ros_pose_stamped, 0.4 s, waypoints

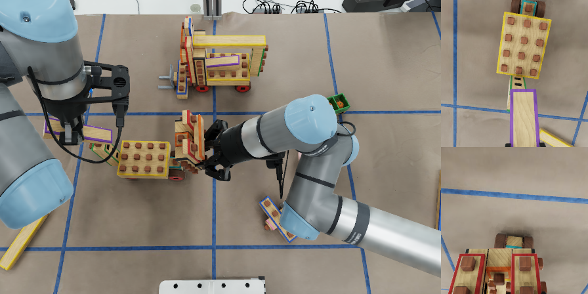R 398 21 165, 4 64 -77, -100 -3 -8, 32. L 422 259 284, -4 28 -96, -99 -12 1, 31. Camera 186 -21 805, 35 -1 -94, -2 -100 0
right_pose: {position: {x: 0.3978, y: 0.0213, z: 0.1653}, orientation: {x: -0.683, y: 0.646, z: 0.217, w: 0.264}}
right_gripper: {position: 0.0318}
left_pose: {position: {x: 0.4220, y: 0.2585, z: 0.2838}, orientation: {x: -0.739, y: 0.659, z: 0.109, w: 0.094}}
left_gripper: {position: 0.0313}

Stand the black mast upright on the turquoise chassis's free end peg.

right_pose: {position: {x: 0.3865, y: 0.0419, z: 0.1710}, orientation: {x: -0.627, y: 0.654, z: 0.293, w: 0.305}}
right_gripper: {position: 0.0001}
left_pose: {position: {x: 0.4219, y: 0.2586, z: 0.2836}, orientation: {x: -0.739, y: 0.659, z: 0.109, w: 0.094}}
left_gripper: {position: 0.0003}
